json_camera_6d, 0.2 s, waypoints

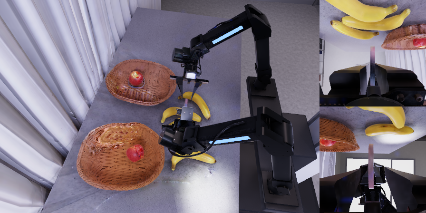R 120 -44 982, -14 98 -14, 99 13 -6, 39. L 102 50 932, 10 -50 86, -99 -12 4, 9. Camera 958, 0 -56 -83
{"right": {"position": [0.120, -0.044, 0.982], "rotation": [0.037, 0.146, 0.989, 0.990, 0.131, -0.057], "gripper": 0.039}, "left": {"position": [0.102, 0.050, 0.932], "rotation": [-0.081, 0.856, 0.511, -0.992, -0.121, 0.045], "gripper": 0.009}}

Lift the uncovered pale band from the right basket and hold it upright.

{"right": {"position": [0.119, -0.037, 0.981], "rotation": [0.041, 0.150, 0.988, 0.991, 0.124, -0.060], "gripper": 0.040}, "left": {"position": [0.106, 0.050, 0.933], "rotation": [-0.055, 0.855, 0.517, -0.992, -0.106, 0.071], "gripper": 0.000}}
